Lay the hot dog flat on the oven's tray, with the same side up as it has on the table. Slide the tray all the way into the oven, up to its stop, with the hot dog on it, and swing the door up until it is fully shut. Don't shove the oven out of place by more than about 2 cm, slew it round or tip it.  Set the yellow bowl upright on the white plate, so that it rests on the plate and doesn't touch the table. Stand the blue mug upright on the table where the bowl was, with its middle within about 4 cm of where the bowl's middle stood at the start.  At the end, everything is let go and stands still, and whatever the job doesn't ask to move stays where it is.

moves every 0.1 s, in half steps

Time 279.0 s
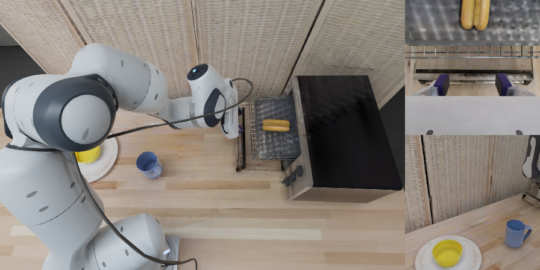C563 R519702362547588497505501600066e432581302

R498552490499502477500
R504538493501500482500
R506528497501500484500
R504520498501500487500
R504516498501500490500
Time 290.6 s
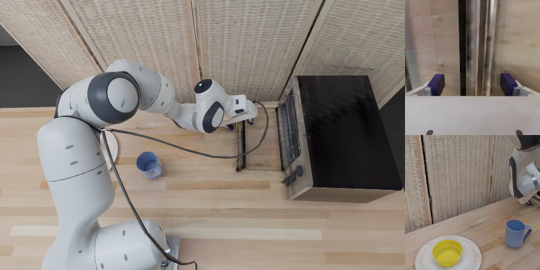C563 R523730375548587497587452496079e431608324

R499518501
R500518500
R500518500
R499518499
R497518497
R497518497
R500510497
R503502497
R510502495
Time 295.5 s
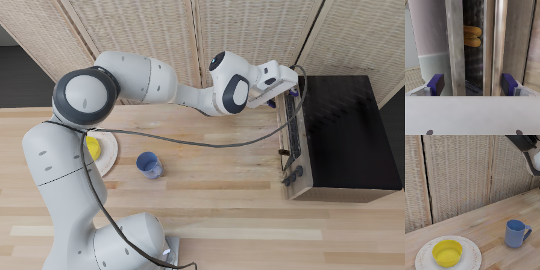C563 R559681372578562496562422494080e426605322

R538482506496496504500e539486496
R520488508496496507500
R506492508496496507500
R478488509498496514500
R452482507498496523500
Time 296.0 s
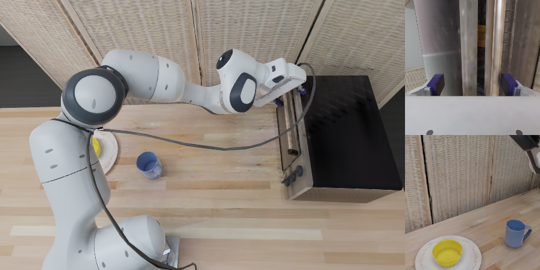C563 R563680372578562496562422495080e429604322

R424474509498496534500
R401464507500496544500
R405466502500496541500
R399466497502496545500
R402472491500496544500
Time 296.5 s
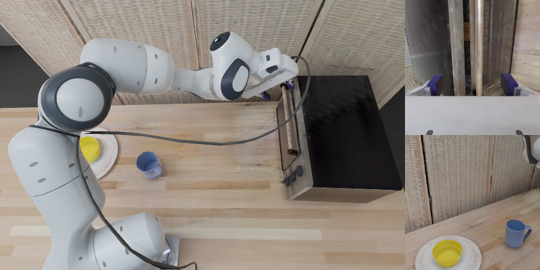C563 R551674375566575496574434494080e428593315

R406474489502494542500
R426482489500494533500
R434486488500494530500
R441488487500496527500
R444490487500496524500
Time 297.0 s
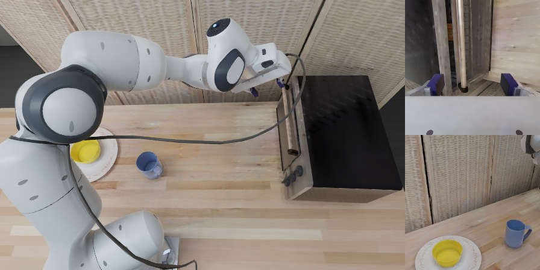C563 R541671376555584497583445493080e428584306

R447490489500496524500
R451492488499494521500
R457492487498494520500
R460492487499496518500
R460492487499496518500
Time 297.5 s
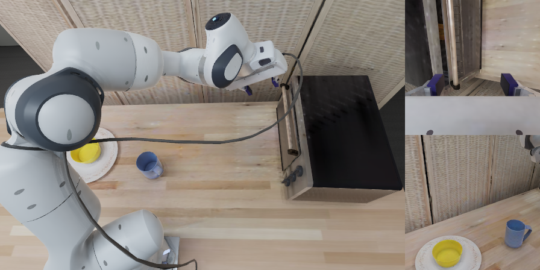C563 R536669376549587498587451494080e429581302

R459494489499496518500
R464496489499496516500
R473498488499496513500
R477498487499496510500
R480500487499496510500
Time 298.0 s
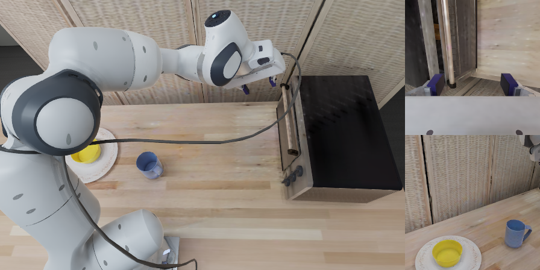C563 R534669376546589498588454493080e430579300

R480500487497496509500
R481500488497496509500
R481500488497496509500
R481498488497496509500
R481498488497496509500
R481500488497496509500
R481498488497496509500
R481498488497496509500
R481498488497496509500
R481498488497496509500
R481498488497496509500
R483498489499496507500
R488498492500498506500
R494500495
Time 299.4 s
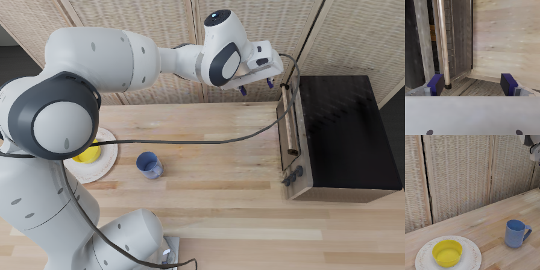C563 R532669375543590498590457495080e430578299

R498500496
hold
hold
hold
Re523488484
Re547478467
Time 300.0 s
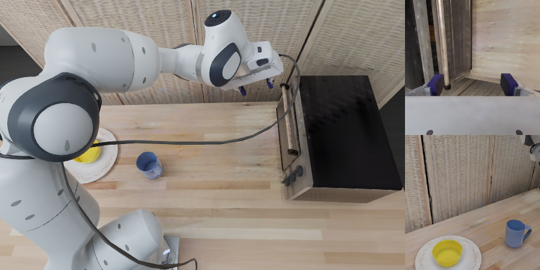C563 R531669374543590498590457496080e431577297

Re569470452
Re584466442
R501490501e590468436
R501486501504502501500e588474434
R503484500
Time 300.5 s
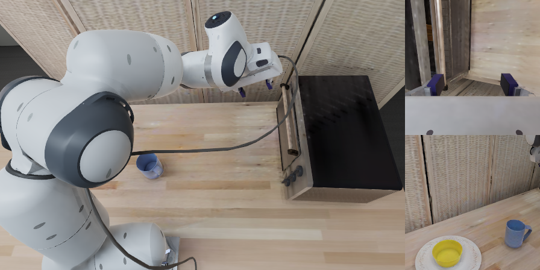C563 R531669374542591498591458498080e444573289

R504488498
R503498500501506499500
R500512500499506499500
R500518500497506497500
R501520499497506497500
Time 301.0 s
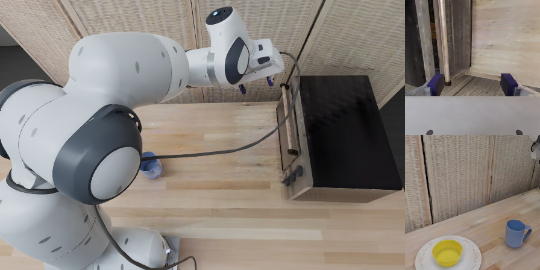C563 R531666375541591501591459497080e447571285

R503520497497506497500
R504520496497506497500
R504520496496506496500
R504520496496506496500
R504520496496504499500
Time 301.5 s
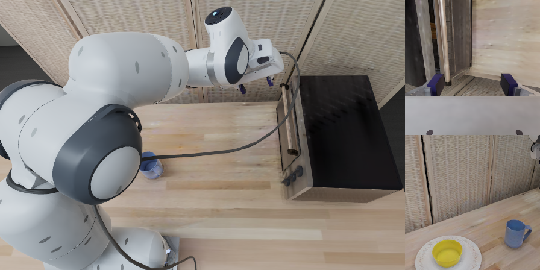C563 R531666375542591501591458496080e447571285

R504520496496504499500
R504520496496504499500
R504520496496504499500
R504520496496504499500
R504520496496504499500
R504518498
R506516500
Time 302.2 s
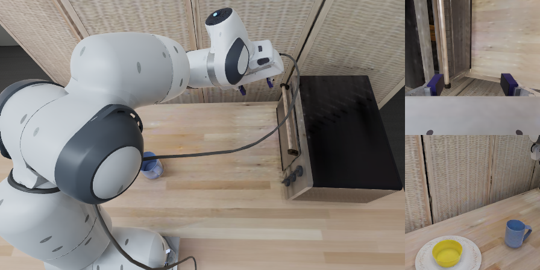C563 R531667374542591499591458496080e447571285

R504512501
R503508503
R504506504
R504506504
R504506504
R504506504
R504506504
R504504504
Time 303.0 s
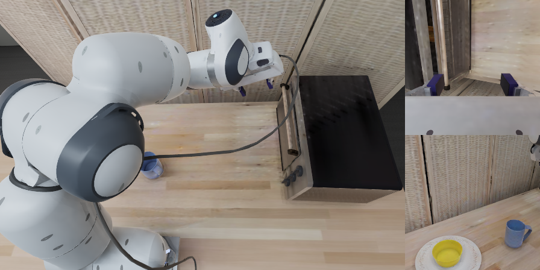C563 R531668374542591498591458496080e448571285

R504502504
R504500504
R504498504
R503498506
R503498506
R502498504
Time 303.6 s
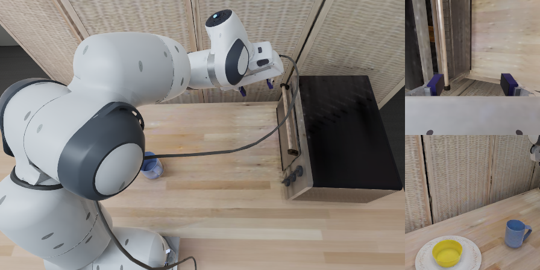C563 R531669374542591498591458496080e448572286

hold
hold
hold
hold
hold
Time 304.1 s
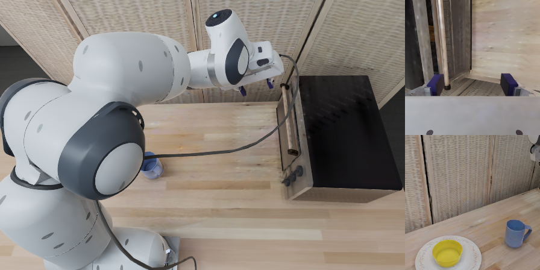C563 R531669374542591498591458496080e448572286

hold
hold
hold
hold
hold
